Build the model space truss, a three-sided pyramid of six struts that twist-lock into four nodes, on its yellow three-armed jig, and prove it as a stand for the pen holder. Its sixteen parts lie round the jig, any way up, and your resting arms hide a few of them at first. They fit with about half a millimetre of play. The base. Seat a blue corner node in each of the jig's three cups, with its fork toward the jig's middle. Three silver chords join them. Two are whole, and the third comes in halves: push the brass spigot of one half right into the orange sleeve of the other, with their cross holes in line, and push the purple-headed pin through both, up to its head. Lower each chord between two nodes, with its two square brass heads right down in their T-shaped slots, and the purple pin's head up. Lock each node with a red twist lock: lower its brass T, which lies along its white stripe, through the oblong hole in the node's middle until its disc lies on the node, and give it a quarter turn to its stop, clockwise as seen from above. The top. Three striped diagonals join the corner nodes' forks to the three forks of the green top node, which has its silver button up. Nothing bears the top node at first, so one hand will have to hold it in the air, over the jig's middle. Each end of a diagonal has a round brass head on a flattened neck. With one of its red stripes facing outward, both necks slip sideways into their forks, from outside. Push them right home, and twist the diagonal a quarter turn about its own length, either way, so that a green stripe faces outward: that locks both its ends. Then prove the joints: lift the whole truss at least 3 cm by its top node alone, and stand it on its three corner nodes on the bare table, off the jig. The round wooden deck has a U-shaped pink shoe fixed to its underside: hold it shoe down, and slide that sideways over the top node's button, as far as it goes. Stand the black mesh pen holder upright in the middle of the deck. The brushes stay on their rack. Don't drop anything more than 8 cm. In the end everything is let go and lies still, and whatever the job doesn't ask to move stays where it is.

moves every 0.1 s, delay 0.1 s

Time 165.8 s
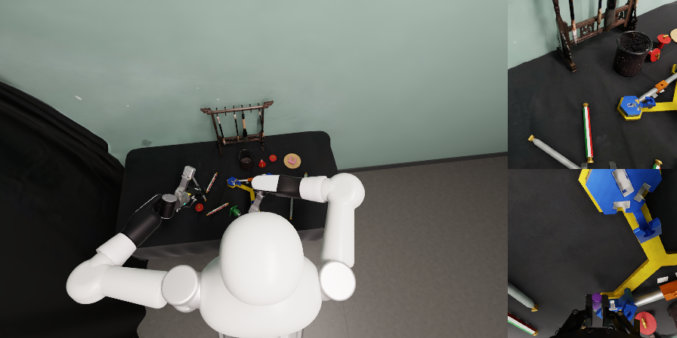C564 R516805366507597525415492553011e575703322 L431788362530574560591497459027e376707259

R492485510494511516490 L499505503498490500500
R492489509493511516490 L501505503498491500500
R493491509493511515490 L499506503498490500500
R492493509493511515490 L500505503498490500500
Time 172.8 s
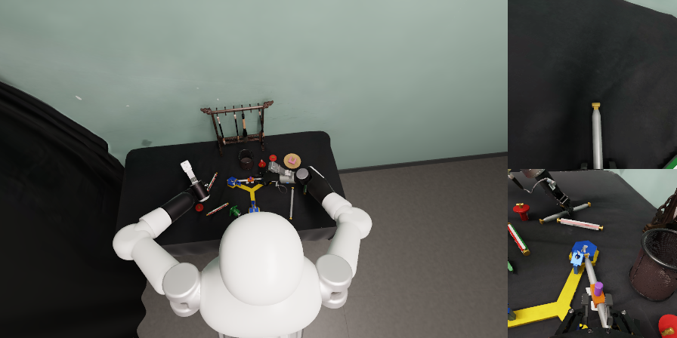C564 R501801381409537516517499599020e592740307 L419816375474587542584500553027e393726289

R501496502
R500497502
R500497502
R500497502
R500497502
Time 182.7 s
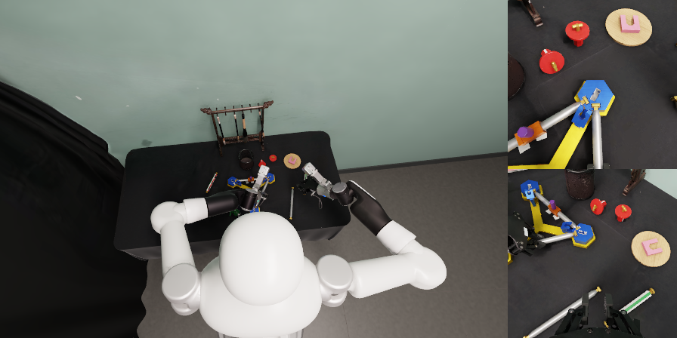C564 R555782365447570548567500574020e631713269 L509811364525586545591495459012e422730309

L498506499499500501490
L498505499
L498503500
L498501500
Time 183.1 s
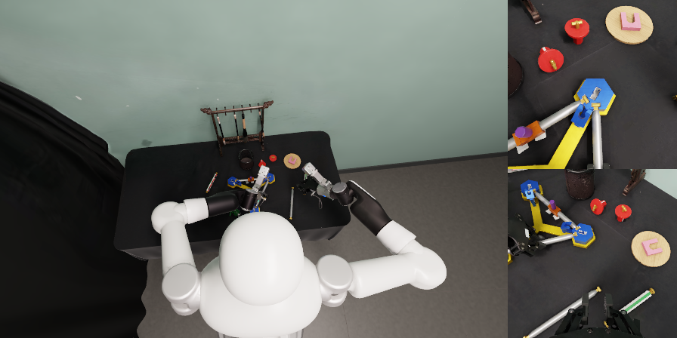C564 R555782365447570548567500574020e631713269 L509813364525586544591495459012e423730309

L498501500
L498501500
L498501500
L498501500
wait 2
L498500500
L497499500
L498499500
L501500500
L501500500
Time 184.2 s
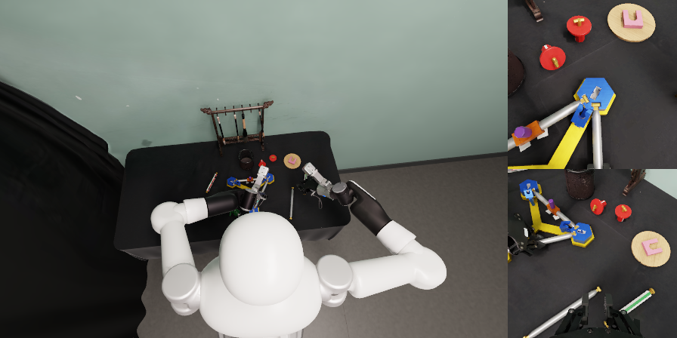C564 R555782365447570548567500574020e631713268 L508813364524586544591495459012e422730309

L500501500
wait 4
R498506495501506500508 L500500500500500499514
R497511491502512501508 L500500500500500499509
R494516484500512501505 L498486495500500500507
R495515485500511501500 L497470491
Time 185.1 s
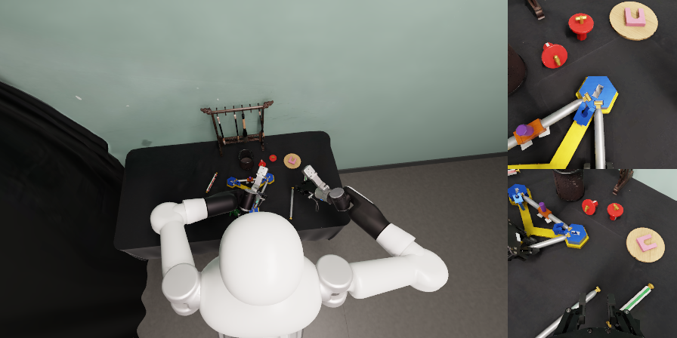C564 R554785362456568559579498562027e632713267 L506811362524587544591495460020e420728308

R495511489500508501500 L498469494
R497511490500508500500 L487477498502502498500
R496511490500509500500 L476480499503503498500
R493512488500508501500 L471482501503503498500
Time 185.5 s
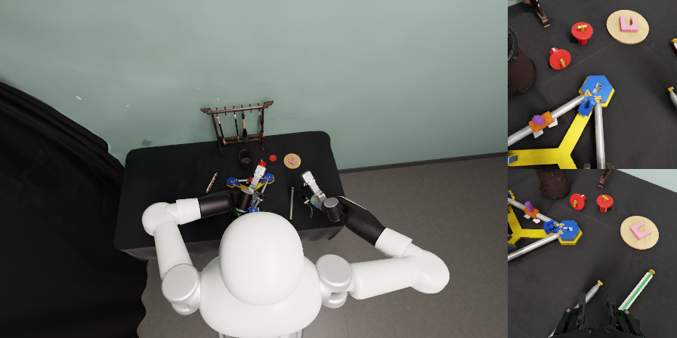C564 R554789359464567565586497550027e632713266 L499802360526585545590495457020e411724305

R494511489500508501500 L471485500503504498500
R495511489500508501500 L467487500504504499500
R494511489500508501500 L466488501504504499500e467493476
R494512489500509501500 L466488501503504498500e468494474
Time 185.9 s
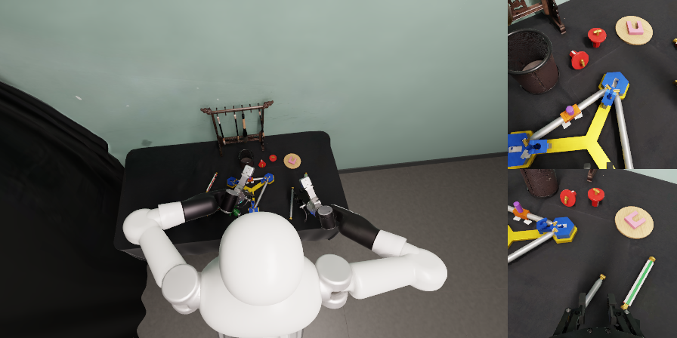C564 R553792356472566570592497540027e631715268 L488798360530583547587497451020e400720298

R493512489500509501500 L466488500503503497500
R493512488500508501500 L466487500503503498500
R493512489500508501500 L466487501503504498500
R494512489500508501500 L465487502504504498500
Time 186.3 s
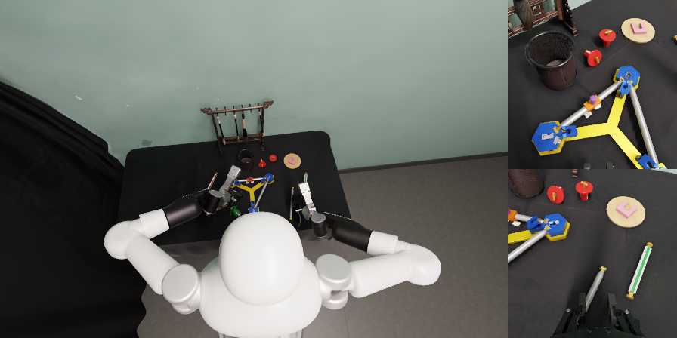C564 R552796353482564574597498526027e629720271 L474794360535580549584496446020e389716287

R493511489501508501500 L465488501504503499500
R494511489501509501500 L466488500503503499500
R493512489500509501500 L466488500503504498500
R493512489500508501500 L465487501504504498500
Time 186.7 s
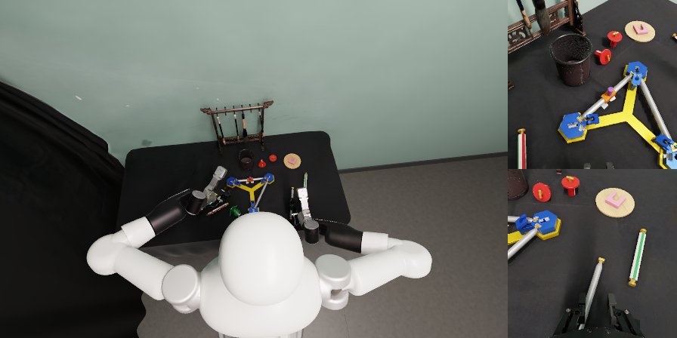C564 R551800349492562578599498512027e626726276 L460790359540577550580497441020e381712275

R493511490500508501500 L464488502504503499500
R495512490500509501500e489524505 L464488502504502499500
R494511491501508501500e489524503 L467488502503502499500
R496509493500505501500 L478492502502502499500
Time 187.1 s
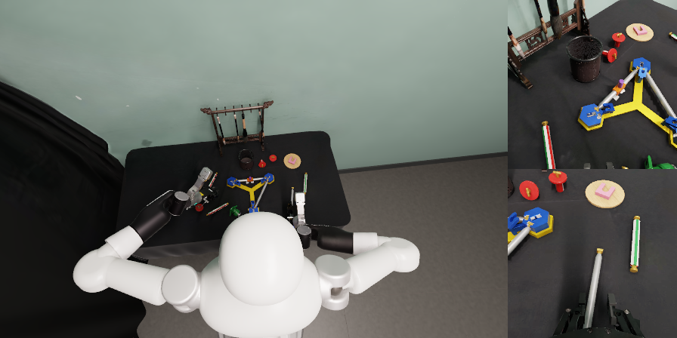C564 R549804345502561579600500498027e622734279 L445786359544574552577499436020e377708264

R497507495500504500500 L483492503502502499500
R499505497501505500500 L484493501502502499500
R497506496500503501500 L484493502
R498506496500503500500 L488494501502501499500
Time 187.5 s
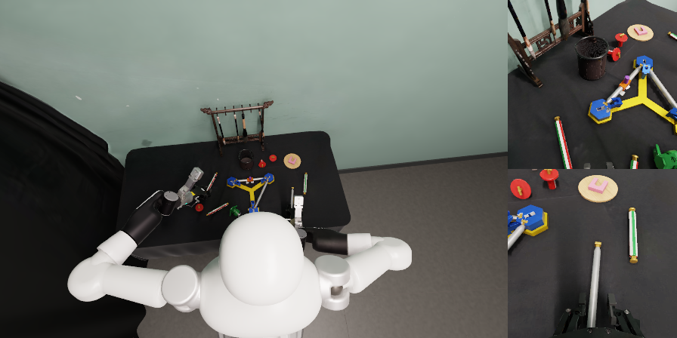C564 R549806344506561579600500492027e619739280 L439784359546572552576499435020e376707259

R499505497 L490494502
R498504497500502500500e496510495 L491495501
R500503498e497510493 L493495501501501500500
R499504497499502500500 L494495502502502499500
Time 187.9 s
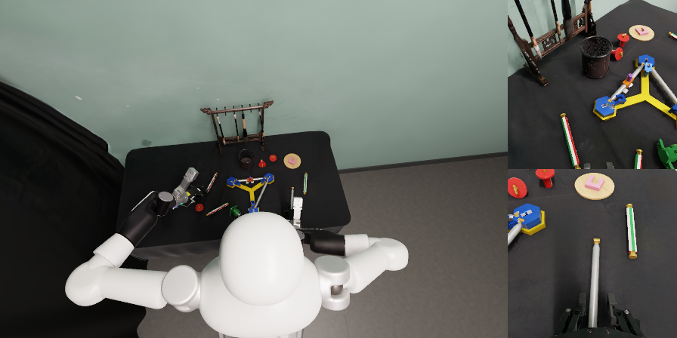C564 R548807343508560579599500490027e618742279 L436783359546572552575500434020e375706257

R500504498500503500500 L494495502
R499503499 L494496501
R500504497e498506494 L497497501
L499497501
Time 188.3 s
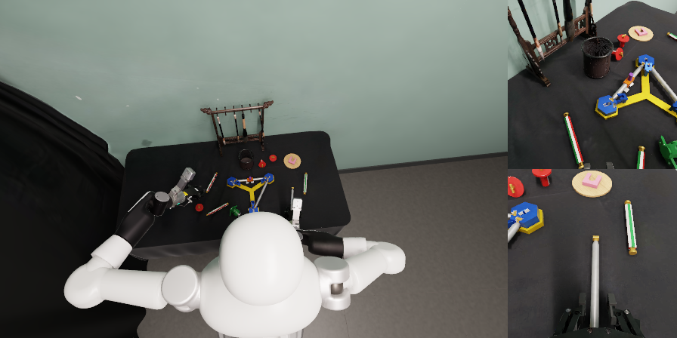C564 R548807342510560579599500487027e617745276 L433782359547571553575500433020e375706256

L501497501
L501497501
L501497501
L501497501
L501498501
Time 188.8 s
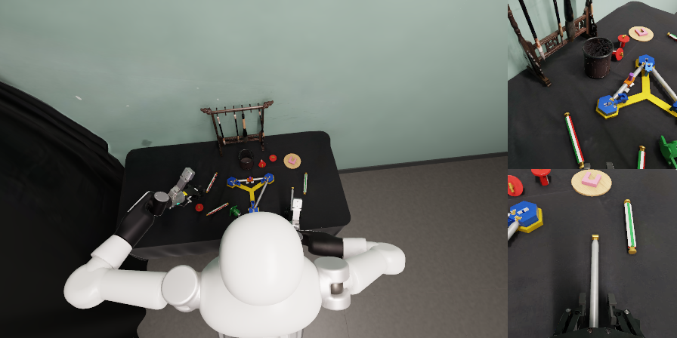C564 R548808342510560579599500487027e617745276 L433782359547571553574500433020e375706256

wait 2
R501506508
R501512515
R502511516
R502508513
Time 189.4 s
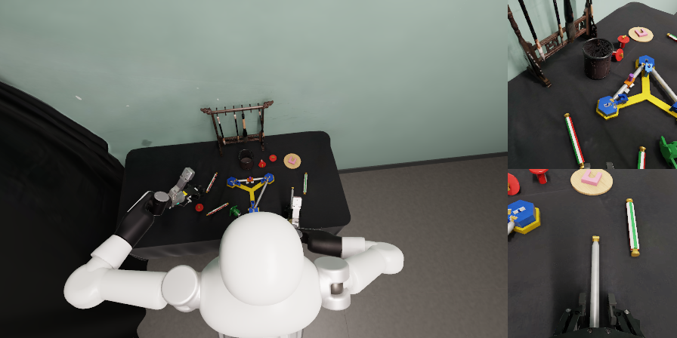C564 R549812347510560579599500487027e616747277 L433782359548570553574500433020e375706256

R501507510e497506496
R501505507e497507495
R501506504
R501505505
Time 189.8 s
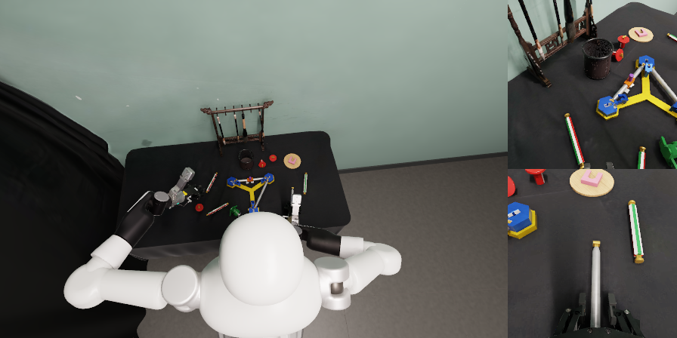C564 R549814350510560579599500487027e615748276 L433782359548570553574500433020e375706256

R500504505
R500504506
R500504507
R501502504e498504496
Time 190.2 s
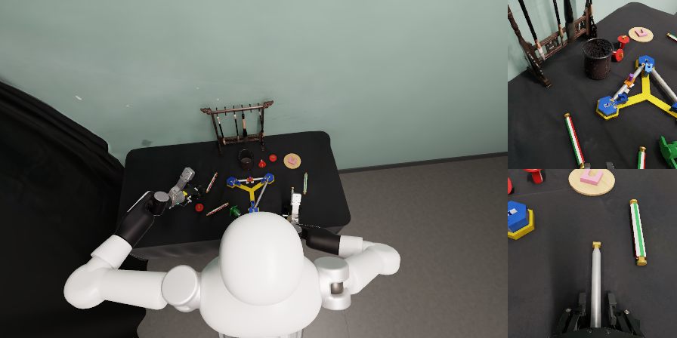C564 R549816352510560579599500487027e614749276 L433782359548570553574500433020e375706256

Re499504495
hold
hold
hold
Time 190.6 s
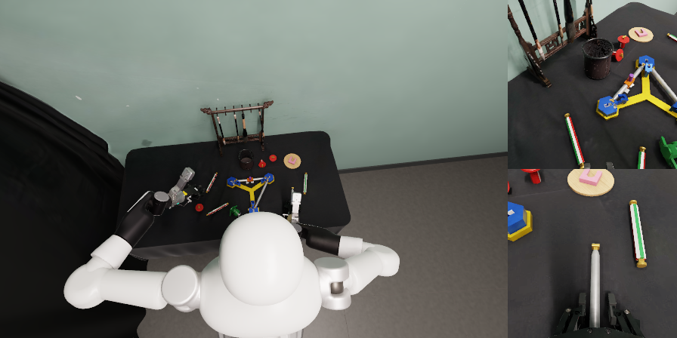C564 R549816353510560579599500487027e614749275 L433782359548570553574500433020e375706256

hold
R499500500500500501473 L498503497496499503538
R499500500500500500473 L496507494493497505538
R500500500500501500484 L498506493492496505526
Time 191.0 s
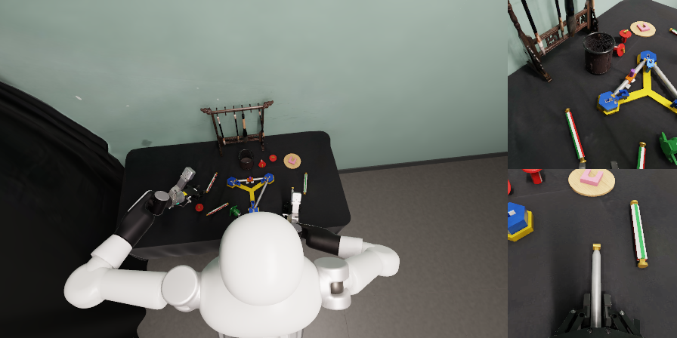C564 R549816353510560579599500487012e614749275 L432784357542576549577499436053e375706257

R500500500500501500489 L498507492491496506508
R498485501500499500489 L499506494493497506500
R495471501500498500489 L499505494493497505500
R495470503e504498496 L499504495495498503500
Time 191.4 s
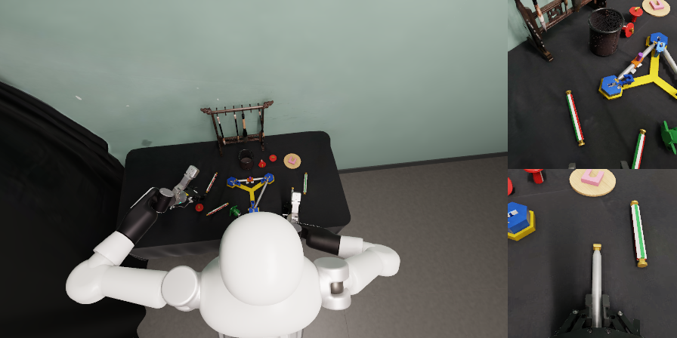C564 R548811352509561579599500488012e614749276 L430787354534584542580498440057e376706259

R483480505501495501490e497505498 L500503497496499503500
R471488504500491500490 L498505495494498504500
R464488505500490501490 L498504496494497504500
R463487506500490501490 L497505496494497504500
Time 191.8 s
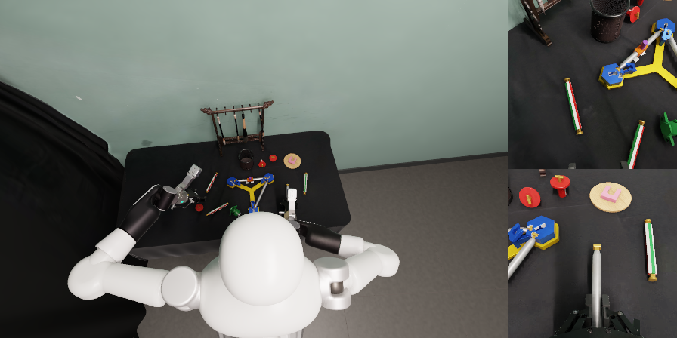C564 R537804354500561579600499501012e612751277 L430788352528589536582497443057e376706263

R463488506500489501490 L498505496494497504500
R463488507501489501490e487510507 L498505496495497504500
R465490507501489500490e486511506 L497505496495498504500
R465492506500490500490 L497505495494498503500
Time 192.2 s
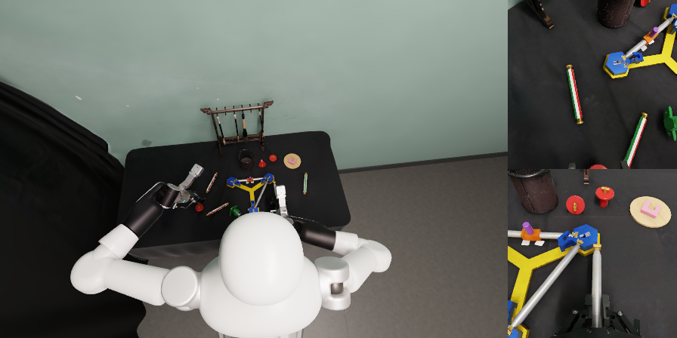C564 R524801356488561578599500515012e608753281 L429790350522593530584497446057e377706266

R465492507501490500490 L497505496494497504500
R463492507501489501490 L497505496494497504500
R464495507500489500490 L498505496494497504500
R465495507500489500490 L497505496494497504500
